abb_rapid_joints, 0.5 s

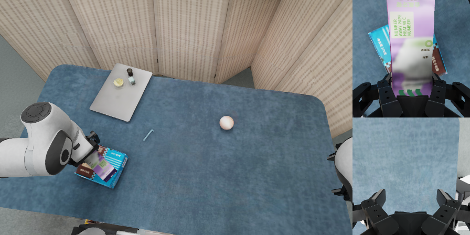R joints -10 -29 -20 -144 -11 116 23, 337 -461 300, 0 0 -100, -100 1 0, 85. L joints 7 -21 8 -168 3 145 88, 315 323 125, -3 -2 -100, -85 52 2, 54. Camera 153 -42 897, 43 7 -90, 17 -99 0
T_ROB_R: MoveAbsJ [-10.5,-28.8,-19.9,-144.0,-10.7,116.4,22.6], vmax, fine, tool0;
T_ROB_R: g_MoveTo 84.9;
T_ROB_L: MoveAbsJ [6.8,-20.6,7.7,-167.7,3.3,145.3,87.6], vmax, fine, tool0;
T_ROB_L: g_MoveTo 54.0;

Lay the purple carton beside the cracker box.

T_ROB_L: MoveAbsJ [26.5,-19.2,20.2,-172.2,15.1,153.4,95.1], vmax, fine, tool0;
T_ROB_L: g_MoveTo 14.3;
